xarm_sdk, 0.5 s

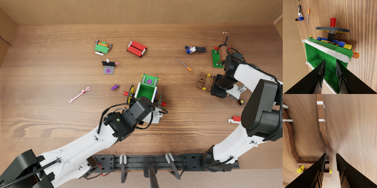R 328 -344 18, 0 -1 -100, -91 42 -1, 27. L 245 21 107, 57 -27 -77, -77 14 -62, 27. Camera 59 26 791, 32 0 -95, -2 -100 0
right.set_servo_cartesian([328.1, -344.3, 17.7, -179.4, -0.7, -114.7])
right.set_gripper_position(246)
left.set_servo_cartesian([245.0, 21.5, 107.5, -141.3, -7.3, -106.2])
left.set_gripper_position(253)

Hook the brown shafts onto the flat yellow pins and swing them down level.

right.set_servo_cartesian([330.0, -344.3, 20.6, -179.4, -0.7, -114.7])
right.set_gripper_position(0)
left.set_servo_cartesian([241.8, 26.2, 94.1, -143.6, -5.7, -105.5])
left.set_gripper_position(243)
